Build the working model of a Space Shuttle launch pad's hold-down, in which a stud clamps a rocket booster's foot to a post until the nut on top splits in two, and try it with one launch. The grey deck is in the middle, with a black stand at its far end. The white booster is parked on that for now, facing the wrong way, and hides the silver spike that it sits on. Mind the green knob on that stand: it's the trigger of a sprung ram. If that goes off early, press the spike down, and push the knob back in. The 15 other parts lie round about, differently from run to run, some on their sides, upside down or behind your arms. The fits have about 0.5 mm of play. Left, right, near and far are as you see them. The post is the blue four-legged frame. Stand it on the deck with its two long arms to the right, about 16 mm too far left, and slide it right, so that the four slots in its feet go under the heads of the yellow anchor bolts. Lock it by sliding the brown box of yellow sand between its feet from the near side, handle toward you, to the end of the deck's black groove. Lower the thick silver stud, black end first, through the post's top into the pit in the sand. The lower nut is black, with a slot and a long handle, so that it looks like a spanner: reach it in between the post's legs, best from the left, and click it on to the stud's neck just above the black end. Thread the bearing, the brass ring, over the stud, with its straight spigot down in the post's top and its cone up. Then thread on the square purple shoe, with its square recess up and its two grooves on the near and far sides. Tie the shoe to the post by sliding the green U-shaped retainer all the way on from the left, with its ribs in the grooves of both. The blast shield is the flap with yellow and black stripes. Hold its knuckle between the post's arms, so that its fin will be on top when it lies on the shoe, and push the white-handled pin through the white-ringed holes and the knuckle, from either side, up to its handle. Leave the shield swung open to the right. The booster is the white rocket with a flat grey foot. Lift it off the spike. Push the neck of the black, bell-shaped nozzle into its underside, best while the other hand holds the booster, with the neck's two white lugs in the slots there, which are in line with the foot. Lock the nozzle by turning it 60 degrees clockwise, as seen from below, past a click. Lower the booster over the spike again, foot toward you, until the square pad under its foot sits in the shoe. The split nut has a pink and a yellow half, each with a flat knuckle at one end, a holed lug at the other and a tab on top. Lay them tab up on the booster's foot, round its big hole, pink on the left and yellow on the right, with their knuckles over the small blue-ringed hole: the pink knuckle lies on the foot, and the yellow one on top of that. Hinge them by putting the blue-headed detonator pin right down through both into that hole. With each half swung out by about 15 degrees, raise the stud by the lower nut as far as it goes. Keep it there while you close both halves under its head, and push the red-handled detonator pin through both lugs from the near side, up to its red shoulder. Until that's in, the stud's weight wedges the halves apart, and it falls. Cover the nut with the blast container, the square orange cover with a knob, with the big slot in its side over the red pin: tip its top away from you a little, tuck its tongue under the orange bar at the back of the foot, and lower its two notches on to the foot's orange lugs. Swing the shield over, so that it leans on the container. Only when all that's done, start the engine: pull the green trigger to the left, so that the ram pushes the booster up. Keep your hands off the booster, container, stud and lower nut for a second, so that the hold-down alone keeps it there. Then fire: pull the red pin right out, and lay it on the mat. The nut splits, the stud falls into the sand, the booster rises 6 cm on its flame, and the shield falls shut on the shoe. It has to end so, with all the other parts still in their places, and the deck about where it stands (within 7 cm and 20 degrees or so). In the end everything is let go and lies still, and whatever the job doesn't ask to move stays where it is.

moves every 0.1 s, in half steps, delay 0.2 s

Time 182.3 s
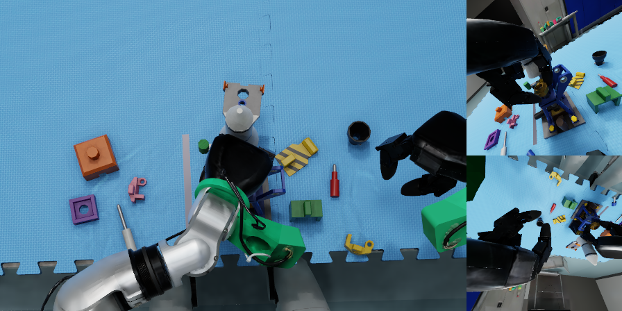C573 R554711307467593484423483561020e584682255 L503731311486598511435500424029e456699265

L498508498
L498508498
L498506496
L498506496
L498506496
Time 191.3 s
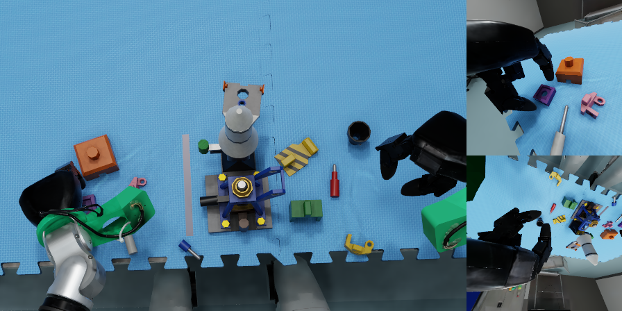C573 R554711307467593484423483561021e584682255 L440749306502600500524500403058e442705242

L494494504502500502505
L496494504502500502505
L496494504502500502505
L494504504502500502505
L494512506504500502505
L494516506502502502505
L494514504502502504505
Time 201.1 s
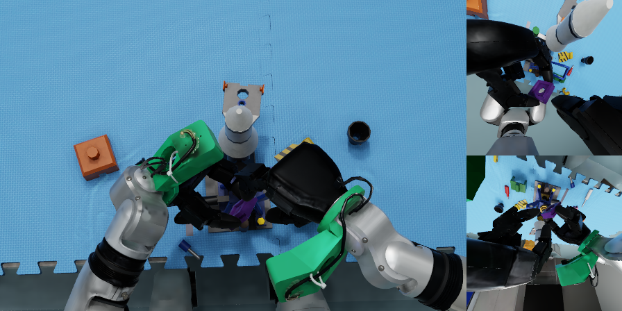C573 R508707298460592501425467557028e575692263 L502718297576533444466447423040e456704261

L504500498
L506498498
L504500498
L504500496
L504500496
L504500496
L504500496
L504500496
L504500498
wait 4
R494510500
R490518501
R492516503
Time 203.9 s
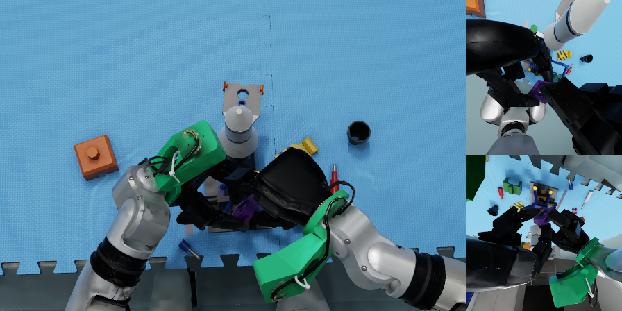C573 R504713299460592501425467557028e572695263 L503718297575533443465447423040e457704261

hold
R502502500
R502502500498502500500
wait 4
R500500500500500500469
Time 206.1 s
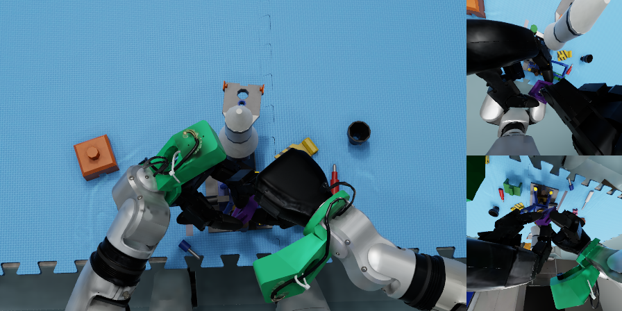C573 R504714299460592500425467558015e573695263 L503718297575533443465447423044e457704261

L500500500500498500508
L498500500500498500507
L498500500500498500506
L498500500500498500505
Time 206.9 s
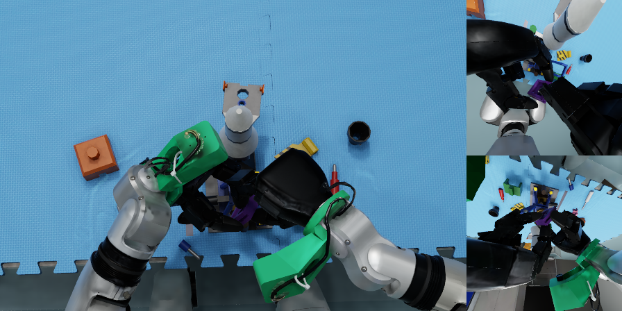C573 R504714299460592500425467558015e573695263 L504718297575533443465447423050e457703261

L498500500500498500505
L487496509500500500505
L479492514500500500505
L477490518500500500505
L485492511500500500505
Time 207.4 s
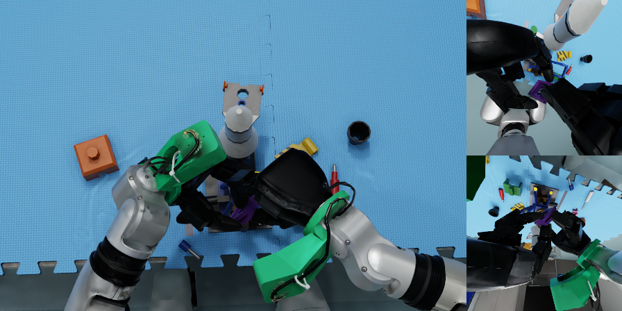C573 R504714299460592500425467558015e573695263 L502717298575534443465447423050e456703261

L487492509500498500505
L487492509500498498505
L485492511500500498505
L485492511500500498505
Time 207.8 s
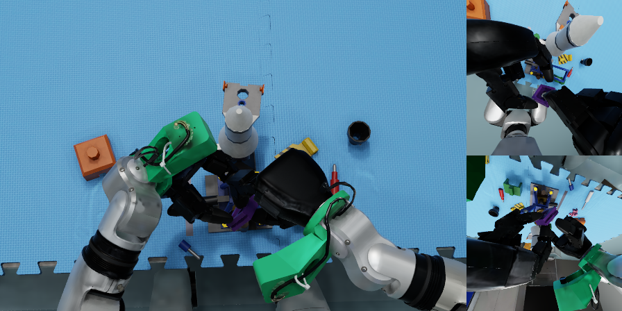C573 R504714299460592500425467558015e573695263 L500716300575534443465447423050e455701263

L485492511500500500505
L487492509500500500505
L491494507500498500505
L494498504500498498505
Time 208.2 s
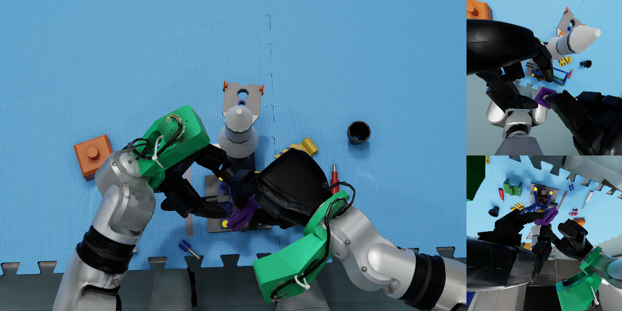C573 R504714299460592500425467558015e573695263 L498715301575534443465447423050e454700263

L496498502500498498505
L498498502500500498505
L498500500500500500505
L496500500500498500505
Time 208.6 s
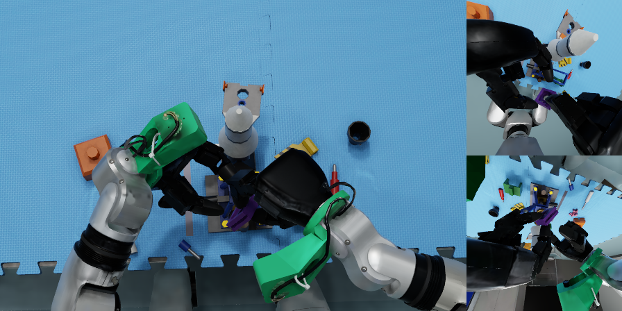C573 R504714299460592500425467558015e573695263 L497715302575534443465448423050e454699264

L498498500500498500505
L498500500500498500505
L496500502498498500505
L496500502500498500505
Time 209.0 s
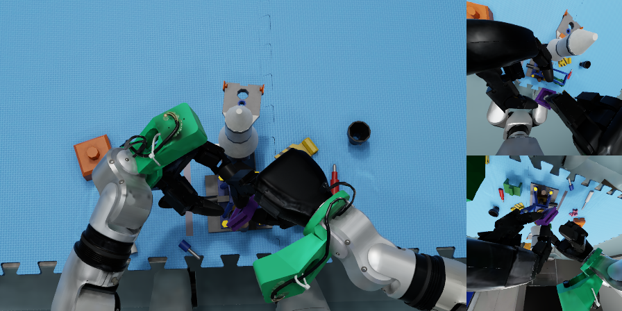C573 R504714299460592500425467558015e573696263 L497715302575534443464448423050e454700264

R502498500503500512490 L492504497495490490509
R504498500508500525490 L490506495494480479509
R506496502511500535490 L488506493490472471508
R506492504515500537490 L486502495492470471507
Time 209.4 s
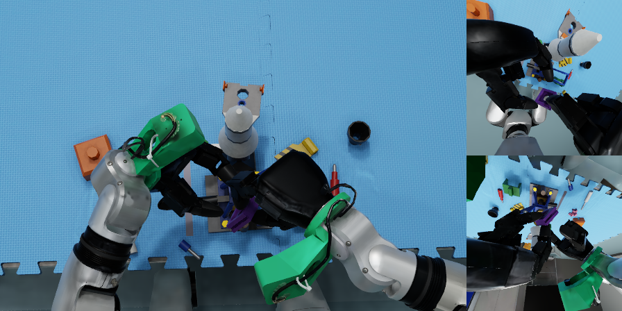C573 R505714298457590501426464557015e573696262 L497716301577531445465447422051e454701262

R504490502515500537490 L486502497492470471506
R504492502513500537490 L486504495492472471506
R502492502508500525490 L488504495490472471505
R502494502503500512490 L486504493490472471505
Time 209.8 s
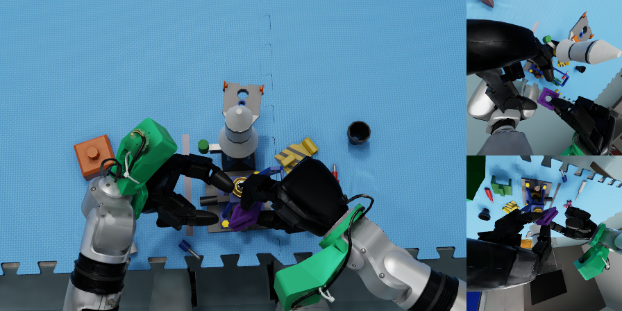C573 R506714298439579508436446555015e576699255 L495717300590513458470448420053e455707255

R500492502 L488506493490472471505
L487508491490472471505
L487506491492472471505
L489506489490474471505
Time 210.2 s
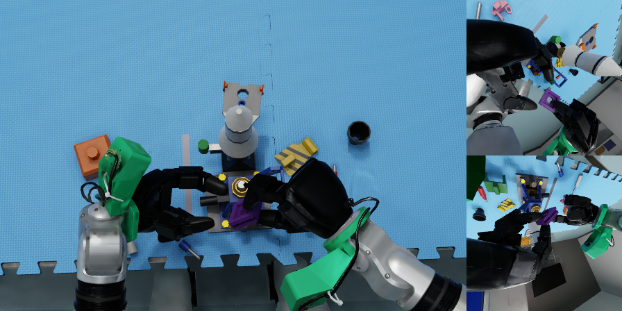C573 R506714298434574510440439553015e576699253 L494719299596495474475448418054e459713249

L501502492494484479505
L508500495497492490505
L517498493498498496505
L521498492498500496505
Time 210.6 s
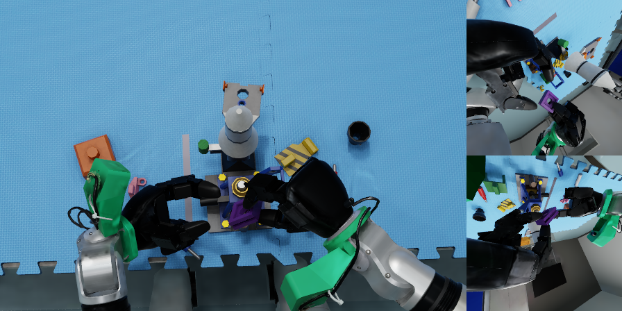C573 R506713298433574510441439553015e576699253 L492719298597480489480448417054e463716243

L519500491496500498505
L513502491498500500505
L509504491498502500505
L507504492498502500505
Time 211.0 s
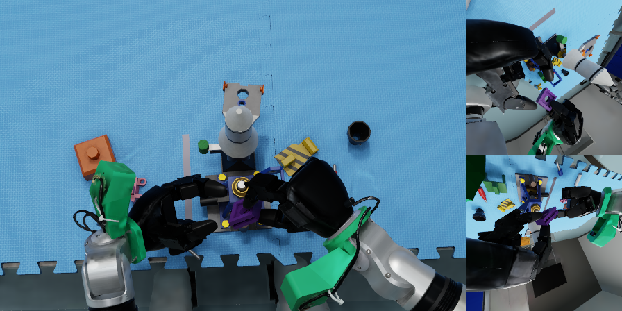C573 R506713299433574510441439553015e576699253 L495718298597478491480448417054e465717243

L507504492498502500505
L507504492498502500505
L505504492498502500505
L504504494498504500505
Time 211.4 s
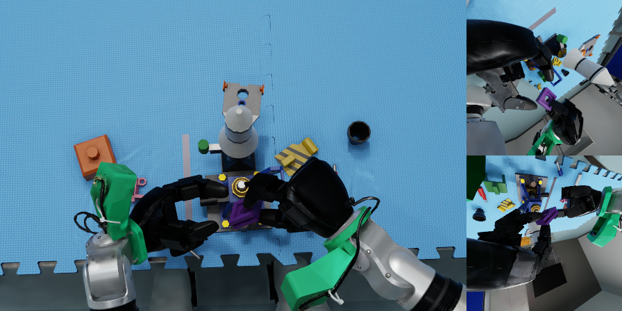C573 R506713299433574510441439553015e576699253 L495718298597478491481448417054e466717242

L504504494498504500505
L507504492498504500505
L507502492498502500505
L507502492498502500505
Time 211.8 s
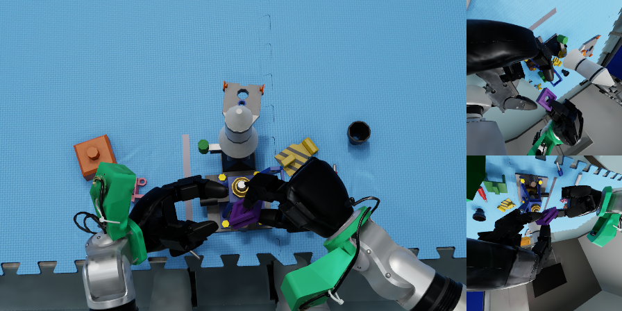C573 R506713299433574510441439553015e576699253 L495719298597478491481448417054e466717242

L507502492498504500505
L504504494498504500505
L504504494498504500505
L506504494498502500505
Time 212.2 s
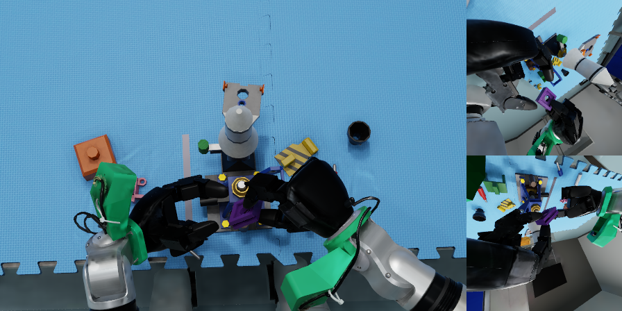C573 R506713299433574510441439553015e576699253 L495718298597478491481448417054e466717242

L507504492498502500505
L507504492498502500505
L504504494498504500505
L504504494498504500505
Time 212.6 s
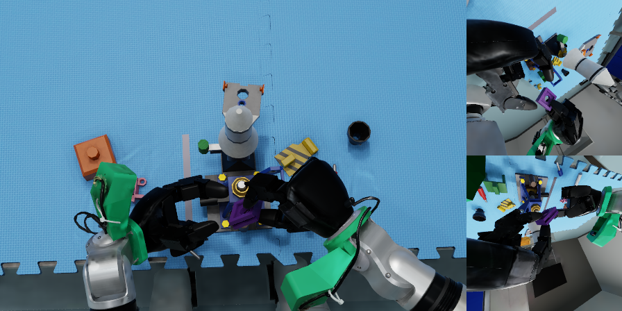C573 R506713299433574510441439553015e576699253 L495718298597478491481448417054e466717242

L507504492498504500505
L507502492500502500505
L507502492500502500505
L517500493500504500505
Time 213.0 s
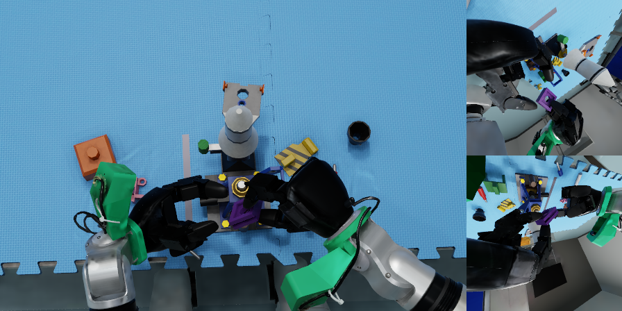C573 R506713299433574510441439553015e576699253 L495719298597478491481447417054e466717242

L525500494500504502505
L523502492498504502505
L525500492498504502505
L525500492498504502505
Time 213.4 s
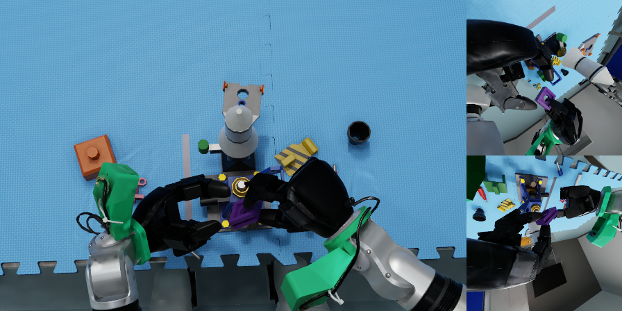C573 R506713299433574510441439553015e576699253 L496718298597478492481448417054e467717242

L525500492500504502505
L521500492500504502505
L519502493500504502505
L521502492498504502505
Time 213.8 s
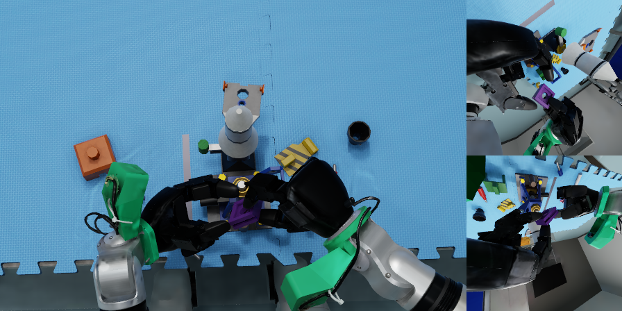C573 R506713299433574510441439553015e576699253 L499717298597478492481448417054e469717242

L523502492498504500505
L519500491498504500505
L513502491498504502505
L511504491498504502505
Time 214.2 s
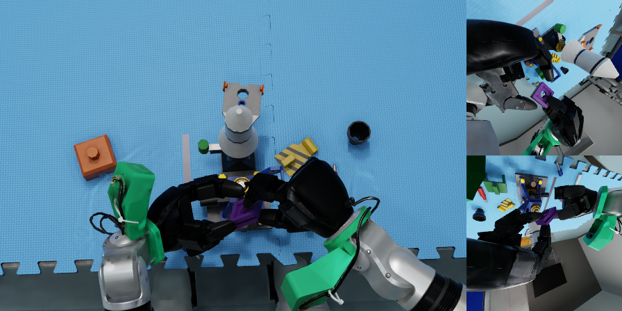C573 R506713299433574510441439553015e576699253 L501717298597478492481448417054e470717242

L509504491498504500505
L509504493498504500505
L509504493498504500505
L509504493500504500505
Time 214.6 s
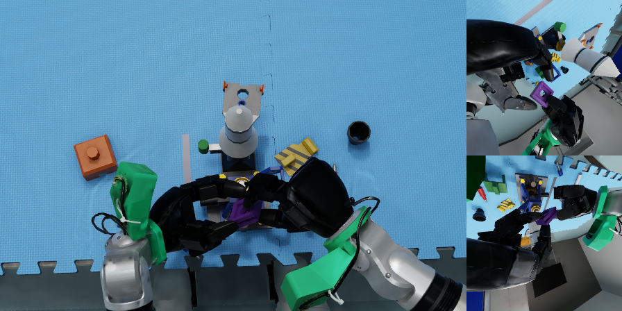C573 R506713299433574510441439553015e576699253 L502717298597479492481448417054e470717242

L509502493500504500505
L509502493500504500505
L509504493498504500505
L509504493498504500505
L507504492498504500505
L507504492498504500505
L511504487498506502505
L515504485498506502505
L515504485498506502505
L511504489498504500505
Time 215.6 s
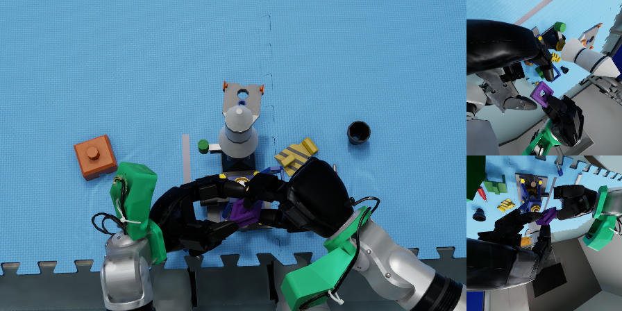C573 R506713299433574510441439553015e576699253 L502717298597479491481448417054e470717242

L509504491498504500505
L509504491498504500505
L509504491498504500505
L509504491498504500505
L509504491498504500505
L509502491498504500505
L509502491498504500505
L506502494498504500505
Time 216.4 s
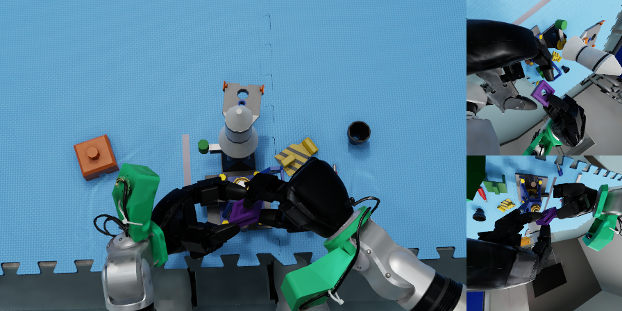C573 R506713299433574510441439553015e576699253 L502717297597479491481448417054e470717242

L506502494498504500505
L506502494498502500505
L506502494498502500505
L504502494500502500505
L504502494500502502505
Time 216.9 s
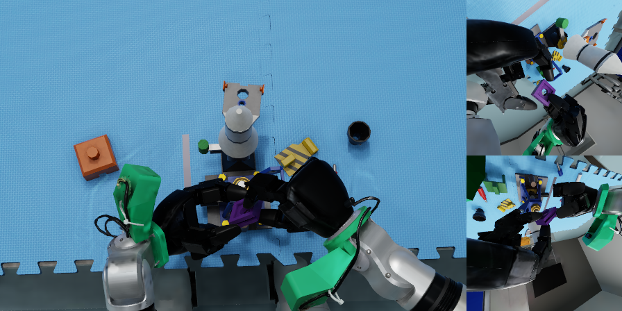C573 R506713299433574510441439553015e576699253 L503717297597479490480447417054e470717242

L504502496500502502505
L504502496500502500505
L506502496498504500505
L506502496498504500505
L504502494498504500505
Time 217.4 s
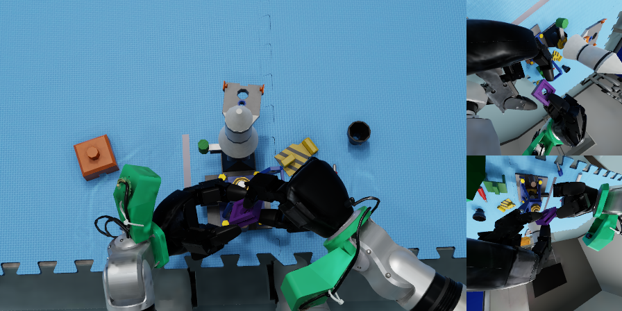C573 R506713299433574510441439553015e576699253 L503717297597479491481447417054e471718242

L506502494500502500460
L506502494500502500460
L504502494500502500460
L504502494500502500466
